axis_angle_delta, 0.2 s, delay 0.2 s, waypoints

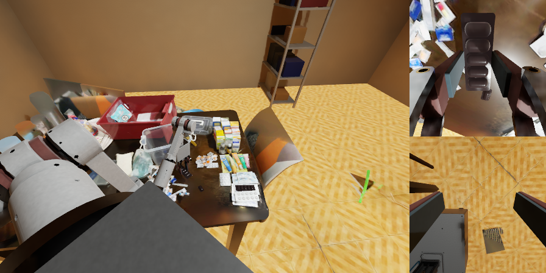R 447 -400 165, 27 3 -96, 1 -100 -3, 78. L 443 489 72, -2 -1 -100, 99 -13 -1, 34. Base. Head 40 41. Camera 100 34 806, 56 49 -67, 64 -77 -2

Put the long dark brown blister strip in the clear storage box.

right position: 0.0 0.0 0.0
left position: 1.6 3.3 9.8; rotation: -0.02 -0.05 -1.00 8.2; gripper: 2.9
base: 0.0 0.0 0.0
head: -0.4 -0.1
